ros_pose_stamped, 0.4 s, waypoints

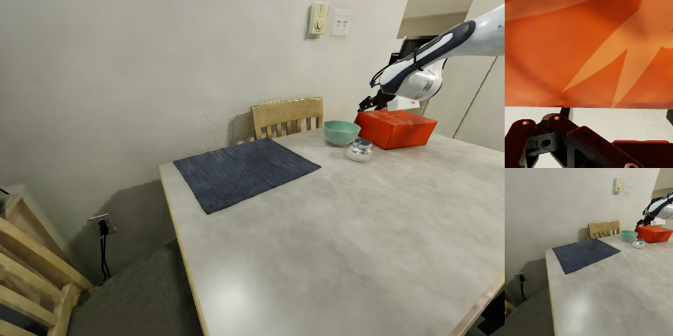R 841 -313 91, 61 -16 -78, 26 97 1, 88. Camera 263 633 363, 75 -41 -52, -49 -87 -1
pose: {position: {x: 0.8410, y: -0.3132, z: 0.0906}, orientation: {x: 0.125, y: 0.934, z: -0.040, w: 0.332}}
gripper: {position: 0.0876}

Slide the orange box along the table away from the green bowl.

pose: {position: {x: 0.7424, y: -0.2894, z: 0.0911}, orientation: {x: 0.067, y: 0.966, z: -0.019, w: 0.248}}
